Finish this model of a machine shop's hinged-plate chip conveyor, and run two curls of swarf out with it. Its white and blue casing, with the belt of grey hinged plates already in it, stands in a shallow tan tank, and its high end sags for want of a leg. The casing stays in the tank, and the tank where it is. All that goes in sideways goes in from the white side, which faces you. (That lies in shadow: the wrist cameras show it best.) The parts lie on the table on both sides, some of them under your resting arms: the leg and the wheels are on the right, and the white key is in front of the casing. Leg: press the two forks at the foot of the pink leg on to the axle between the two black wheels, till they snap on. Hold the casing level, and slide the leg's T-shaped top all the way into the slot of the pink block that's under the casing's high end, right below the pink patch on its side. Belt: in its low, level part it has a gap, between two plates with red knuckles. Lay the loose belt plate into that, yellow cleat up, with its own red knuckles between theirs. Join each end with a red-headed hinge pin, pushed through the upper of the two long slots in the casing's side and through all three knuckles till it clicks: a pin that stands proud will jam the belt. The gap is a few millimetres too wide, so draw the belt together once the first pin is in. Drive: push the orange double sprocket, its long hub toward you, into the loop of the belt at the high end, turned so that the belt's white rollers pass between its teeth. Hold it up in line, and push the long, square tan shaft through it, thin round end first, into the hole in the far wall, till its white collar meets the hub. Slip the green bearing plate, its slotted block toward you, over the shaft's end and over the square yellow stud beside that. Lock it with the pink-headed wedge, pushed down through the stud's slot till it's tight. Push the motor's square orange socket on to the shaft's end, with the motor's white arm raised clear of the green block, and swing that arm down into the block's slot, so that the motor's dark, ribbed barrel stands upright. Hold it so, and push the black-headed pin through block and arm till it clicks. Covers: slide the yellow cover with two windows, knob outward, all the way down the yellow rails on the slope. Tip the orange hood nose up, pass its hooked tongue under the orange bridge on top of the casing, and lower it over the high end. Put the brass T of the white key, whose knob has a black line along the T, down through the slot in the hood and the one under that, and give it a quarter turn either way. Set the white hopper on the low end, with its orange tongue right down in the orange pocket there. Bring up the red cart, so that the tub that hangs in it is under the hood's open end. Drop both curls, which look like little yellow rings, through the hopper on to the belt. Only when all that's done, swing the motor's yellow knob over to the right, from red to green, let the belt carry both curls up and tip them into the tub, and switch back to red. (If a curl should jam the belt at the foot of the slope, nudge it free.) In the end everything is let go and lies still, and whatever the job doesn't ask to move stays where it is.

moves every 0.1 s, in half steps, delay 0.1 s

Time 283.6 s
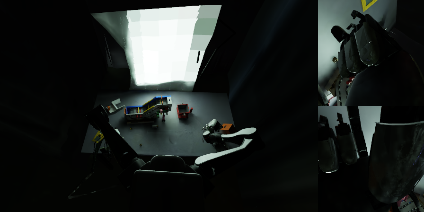C558 R621788370546586477481485403064 L431791356516598509449500586038

R516506494501506498500
R515504496501506498500
R513504495500506500500
R513504495502506501500
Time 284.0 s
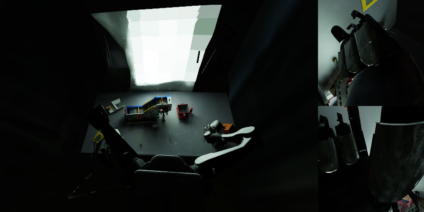C558 R624789369546586476476485404064 L431791356516598509449500586038

R513504495502506501500
R511502498
R504500501
hold
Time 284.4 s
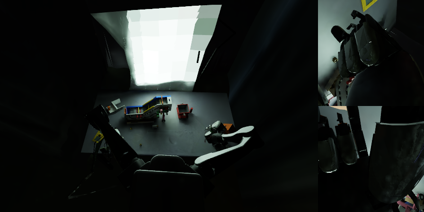C558 R626790368545586475473486405064 L431791356516598509449500586038

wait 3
R504516498
R508530496
R510534492
R507532490
